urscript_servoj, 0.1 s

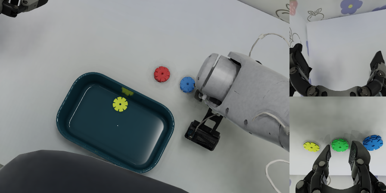R joints 10 -86 -56 -74 -98 -35 -13, 432 -87 19, 9 -1 -100, 9 100 0, 38. L joints 82 -84 -117 -118 62 -34 -70, 460 349 243, 79 -20 -58, -26 -96 -3, 121. Camera 193 -10 1037, 17 7 -98, 37 -93 0
servoj([0.1794, -1.5087, -0.9813, -1.2831, -1.7077, -0.6148, -0.2264]) # right
rq_move(175) # right
servoj([1.4344, -1.4690, -2.0358, -2.0549, 1.0778, -0.5937, -1.2211]) # left
rq_move(0) # left

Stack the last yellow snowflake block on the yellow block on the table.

servoj([0.2511, -1.4890, -0.9626, -1.3582, -1.6904, -0.6427, -0.2262]) # right
rq_move(176) # right
